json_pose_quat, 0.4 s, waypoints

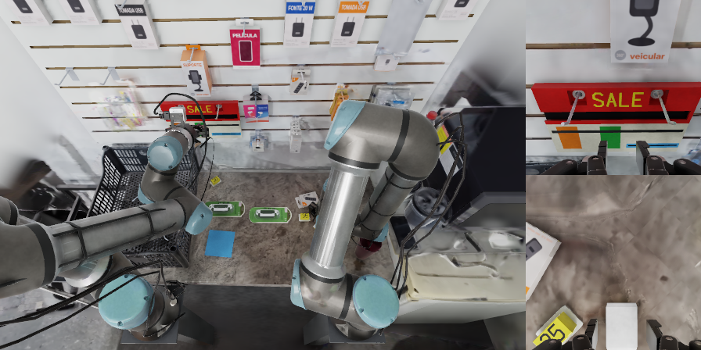R 368 -273 38, 0 0 -100, -71 -70 0, 52. L 539 205 452, 82 0 -57, 0 -100 1, 33. Camera -128 -32 1162, 55 0 -83, 0 -100 0
{"right": {"position": [0.368, -0.273, 0.038], "rotation": [0.000, 0.923, -0.386, 0.000], "gripper": 0.052}, "left": {"position": [0.539, 0.205, 0.452], "rotation": [0.003, 0.887, 0.001, 0.463], "gripper": 0.033}}

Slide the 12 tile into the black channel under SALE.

{"right": {"position": [0.369, -0.272, 0.025], "rotation": [0.000, 0.924, -0.383, 0.000], "gripper": 0.012}, "left": {"position": [0.539, 0.206, 0.452], "gripper": 0.032}}
